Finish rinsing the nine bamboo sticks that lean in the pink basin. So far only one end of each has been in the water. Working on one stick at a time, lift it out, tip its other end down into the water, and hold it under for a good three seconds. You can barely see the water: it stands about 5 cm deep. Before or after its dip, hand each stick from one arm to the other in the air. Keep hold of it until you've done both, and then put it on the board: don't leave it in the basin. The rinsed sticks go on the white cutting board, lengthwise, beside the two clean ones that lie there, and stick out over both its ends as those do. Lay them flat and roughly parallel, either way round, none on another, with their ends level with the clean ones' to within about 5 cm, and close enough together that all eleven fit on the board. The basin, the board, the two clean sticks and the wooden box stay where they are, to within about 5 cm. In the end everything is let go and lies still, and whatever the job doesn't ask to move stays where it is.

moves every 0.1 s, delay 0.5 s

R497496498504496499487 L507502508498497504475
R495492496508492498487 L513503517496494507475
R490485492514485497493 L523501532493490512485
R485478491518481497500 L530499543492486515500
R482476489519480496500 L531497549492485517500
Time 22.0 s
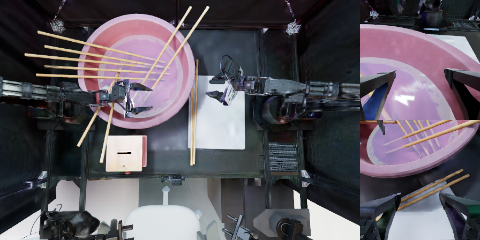C585 R532676299430567522456484412063 L476679286596529506493503600063

R482476488519480496500 L531493548492485518500
R482476487520479496500 L528489549492484518500
R482477487520479495500 L526486550493484518500
R482476486519480495500 L521483549493484517500
R482476485519480496500 L517480548494483517500
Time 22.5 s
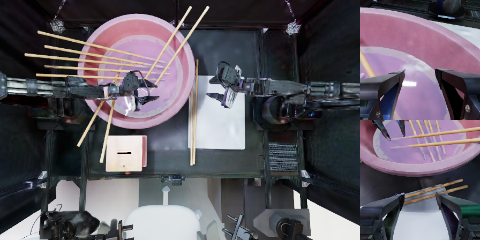C585 R530673297429567521472501404051 L482683296588546513481509598038

R483475485520481496500 L511479543494483517500
R484476484520481496500 L508479539495483516500
R485475483520480495500 L503480530495482516500
R485475484520480496500 L501482524495481516500
R485474484520481496500 L500489516496483513500
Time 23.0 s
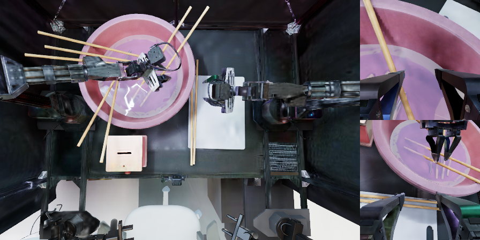C585 R523665291428567519505532405051 L492681316565572523455512589038

R486474484520481496500 L500496511497485511500
R487473484520481496500 L502504507499490506500
R488472484520482497500 L503508505500495503500
R488472484520482497500 L504501503
R489471484520482497500 L504494502
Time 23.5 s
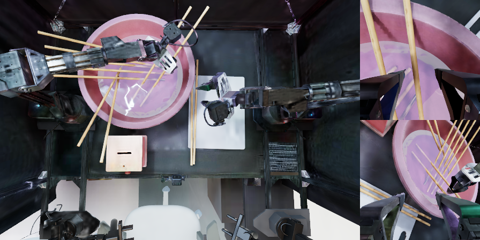C585 R518656284428567518536558427051 L493678328535590527431505572038

R491474487517485497500 L504490503502499497500
R493477490515488498500 L504489503502499497500
R495484494508493499500 L504489502502499497500
R497490496503497501500 L504489502502500497500
R498493499 L504489501
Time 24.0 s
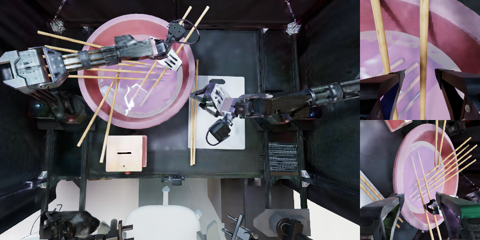C585 R513646277428567518559573467051 L492684330521594527423499564038

R498494499 L503491500
R498494498 L502492500
R498494498 L501492501
R498495499 L500495501
R499496500 L500498500
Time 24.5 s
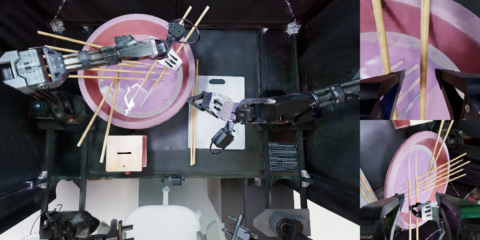C585 R512641274428566519564575483051 L493684330522593528423499564038

R499498500
hold
hold
hold
hold
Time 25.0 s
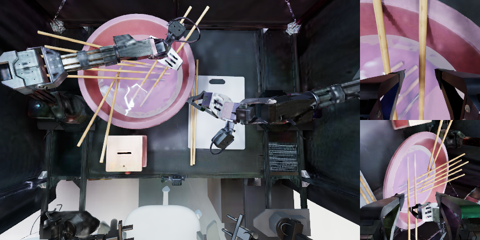C585 R512640274427566519563575483051 L493681330524593529423500564038

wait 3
L500505500
L500511500
L499515500
L498519499
L497522499
L497523499
L497527499499500503500
L497530499499500504500
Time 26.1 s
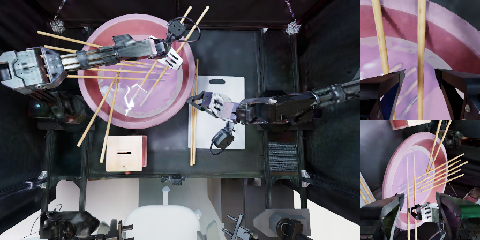C585 R512640274427565518563576483051 L494682330525592529423501564038

L497524499499500503500
L497518499499500503500
L497514499499500503500
L496513499499500503500
L496513499499500503500
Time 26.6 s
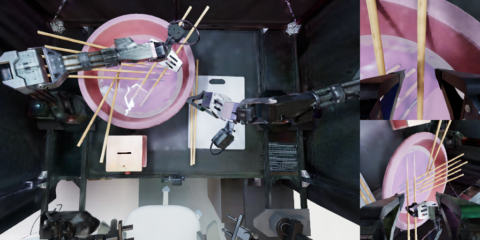C585 R512640274427565518563576483051 L494686330526592530423502564038

L497511499
L498509500
L498506500
L498503500
L499502500
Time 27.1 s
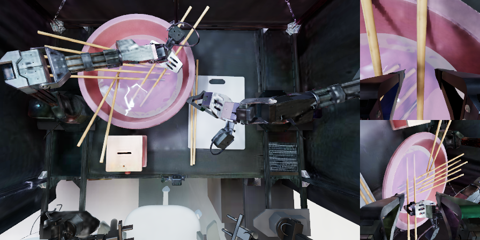C585 R512640274427565518563576483051 L494689330526592529423501564038

hold
hold
hold
hold
hold
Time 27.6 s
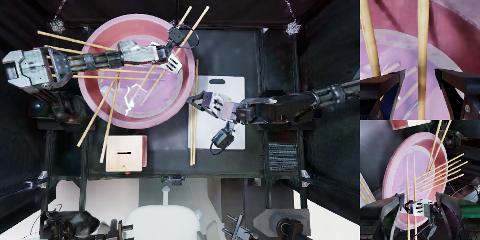C585 R512640274427565518563576483051 L493692330524593529423500564038

hold
hold
hold
L500499501500500500462
L500499501500500500462
L500499500500500500476
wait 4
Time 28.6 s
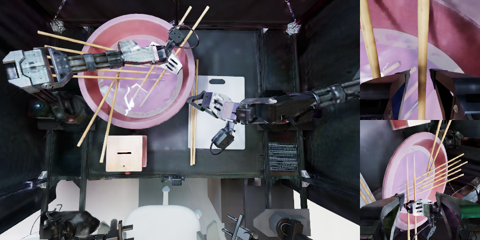C585 R512640274427565518563576483051 L493692330524593529423500564014

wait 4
L499490496497502501497
L497480492495504502497
L493465483490506505497
L489451476487507506497
L481444466483504507497
L475443458481502509497
L470447452479499510497
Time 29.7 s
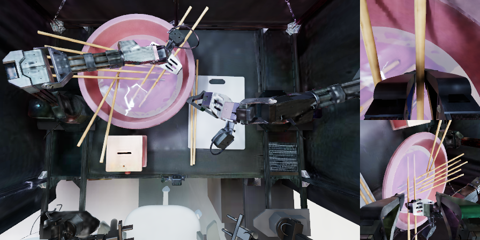C585 R512640274427565518563576483051 L492691328521595525425500566004

L467451447479498510497
L461457446479497510497
L457463445479496509497
L452477446479495509497
L448491447479495510497
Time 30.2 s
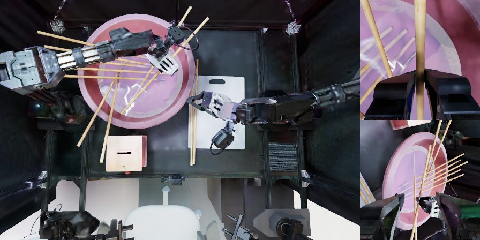C585 R512640274427565518563576483051 L484672313508600498428507569004

L454509444477496511497
L462522440476496512497
L473528443478497512497
L481528448480498511497
L488523460484498509497
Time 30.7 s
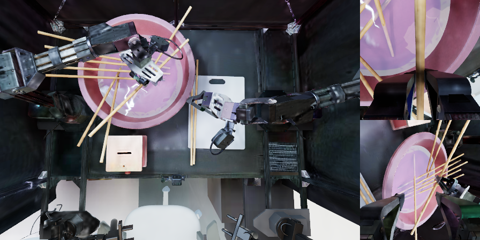C585 R512640274427565518563576483051 L468660292496595470422516561004

L491520469487498508497
L495513482492499505497
L497508491496500504497
L498504495498500502497
L498504496
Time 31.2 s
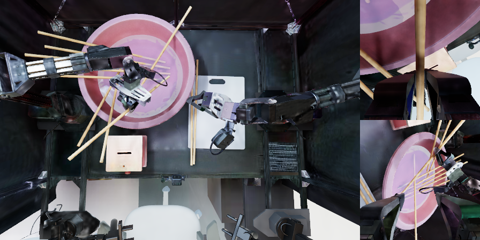C585 R512640274427565518563576483051 L455669268484579440416521551004

L498503496
L498503497
L498503497
L498502498
hold
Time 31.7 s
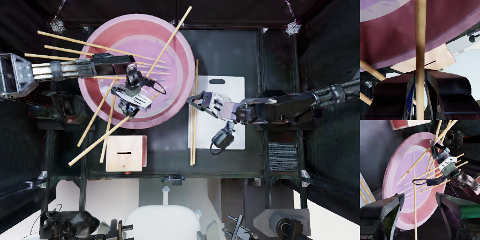C585 R512640274427565518563576483051 L454671264482575436415521549004

hold
hold
hold
hold
hold
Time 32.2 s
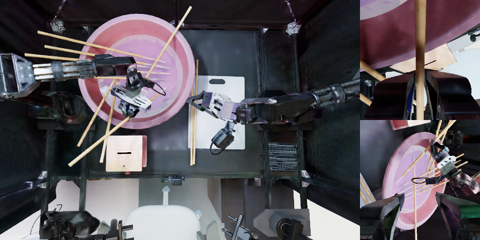C585 R512640274427565518563576483051 L453672263481574435415520548004

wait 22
L504497501502497497497
L508495502504494494497
L517489504508490488497
L523484507510487484497
L531480511511486481497
L536478515511486480497
L543475519511487479497
L548472523511486478497
L551472526510486478497
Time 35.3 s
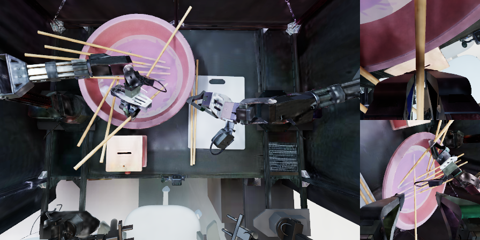C585 R512640274427565518563576483051 L458670265495580440413526541004

L552473528510486477497
R492507502 L552475531510486477497
R484514505 L552478533510486477497
R476521508 L547482533509487480497
R473525510 L542487532507488482497
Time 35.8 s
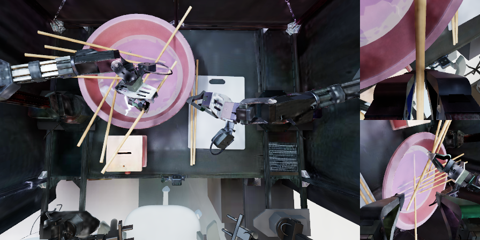C585 R512640274427565518563576483051 L473664272525585453414542530004

R474525510 L533490527505490486497
R476522508 L527491524505492488497
R481516507 L516493516504496493497
R485511506 L509493510503498496497
R491504504 L505494507502499497497
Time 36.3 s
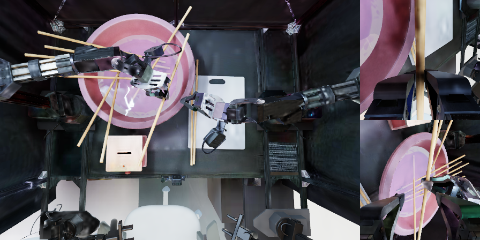C585 R504646275427565518563576483051 L495657284559576473426564520004

R496500502 L504493507501499497497
R499497502 L504493507502499498497
R499496501 L504494507
R499496501 L503495505
R500497501 L502497504
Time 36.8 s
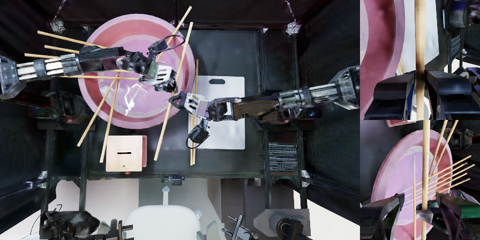C585 R496655278427566518564575483051 L500657288566572479430569518004

R500497501 L501497502
R500497501
R500497501
hold
hold
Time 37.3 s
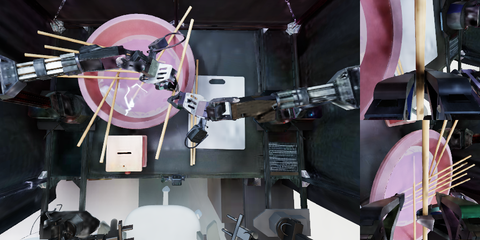C585 R496654278427566518564575483051 L501655289567571481431570519004

hold
R500499499500500500460
R500499499500500500460
R500500499500500500463
R501501500500500499482
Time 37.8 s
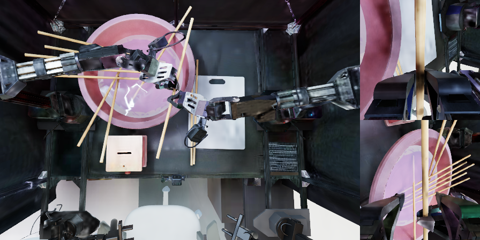C585 R496654278427566519563575483051 L501655290568571481431570519004

R502504500
R501505499
R501505499
R501504499
R501505499
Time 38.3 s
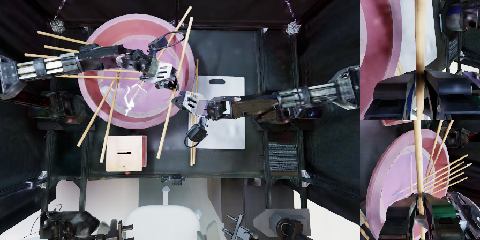C585 R496652278426564519562577483002 L501655290567572481431570519004

R500504499
R500504499
R501505499
R501504500
R501504500
R500503500
R500503500
R501504500
R501503499
R500502500
R500503500
R501503500
R501503500
R501503500500500500530
R501504500500500499530
R500502500500500500521
hold
R499497501
R499497500
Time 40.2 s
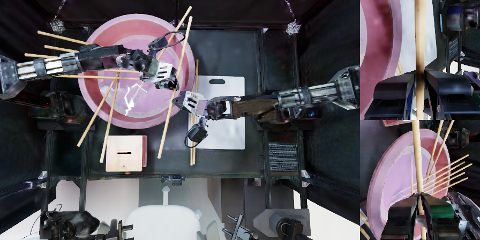C585 R496653278426565519563576483004 L501655290567571481431570519004

R499497501
R499498501
R498499501
R496500501
R495501502
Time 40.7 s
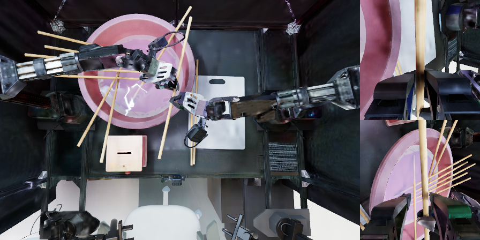C585 R496654278427566519564575483029 L501655290568571481431570518004

R494501502
R493499503
R494498502
R495496501
R497496502
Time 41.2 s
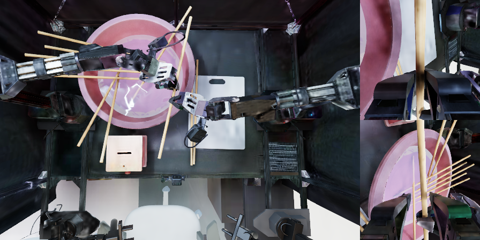C585 R495655278427566518564575483029 L501655290568571481431570518004

R497496501
R497496501
R497497501
R499498501
hold
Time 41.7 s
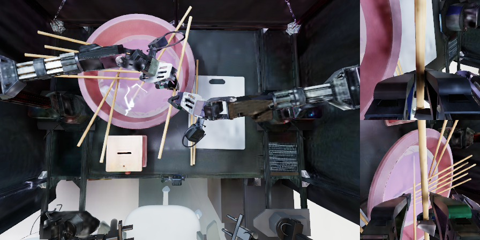C585 R495656278427566518564575483029 L501655290568571481431570518004

hold
hold
hold
R499500500500500500471
R498501500500500500471
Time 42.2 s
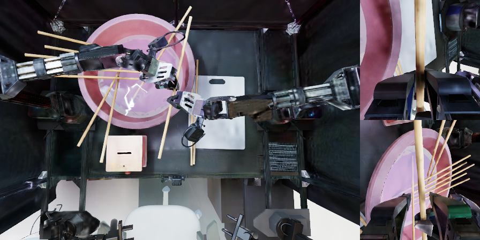C585 R494655279427566518563575483029 L501655290568571481431570518004

R498501500500500500484
R500503500500500499493
R500502500500500500493
R500503500500500499493
R500502500
R500503500
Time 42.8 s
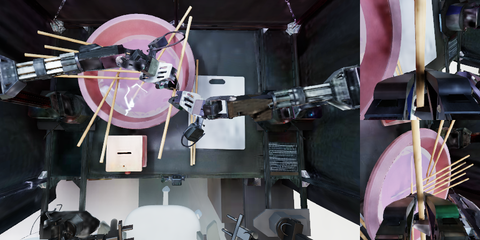C585 R493654279426565518563576483008 L501655290568571481431570519004

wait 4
L501500500499500499535
L501501500499500499535
L500500501500500500525
R501497500 L498502501500500501507
R501497500 L498502501
R501497500 L499502501
R501498500 L499502501
R501498500 L490494505501500501500
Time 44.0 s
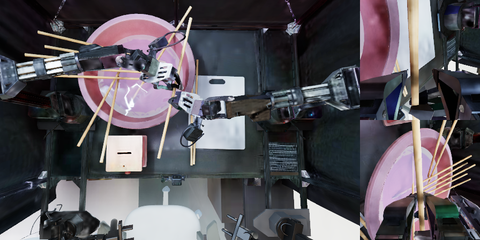C585 R493655279427566518564575483008 L502654290568570481432571518034

R501498500 L482487509
R513505499499499496493 L470489522505502505500
R526513498498498490493 L463495533510504509500
R542527493495496482493 L464510543514505513500
R552539489493496477493 L470520547517506515500
R551549482492495474493 L476530548519506516500
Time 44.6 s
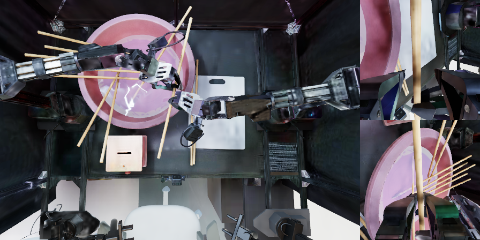C585 R493655279427566518564575483008 L499653290567571480431570519038

R546554478493495473493 L480537548519506516500
R539558477494494473493 L485543549519506516500
R533561477494493472493 L488547549519507517500
R528565479495493471493 L494546544519508517500
R526567480496493471493 L498543538518508517500
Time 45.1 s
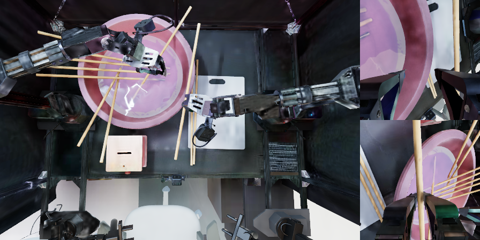C585 R508664276442581512579559484008 L485656305554584490423553535038

R521563483498493476493 L500532527517507514500
R517557486498494481493 L502521517515506511500
R511543490499496488493 L504519507510504506500
R507533493499498493493 L504522502506503503500
R505520495499498496493 L502517500503501502500
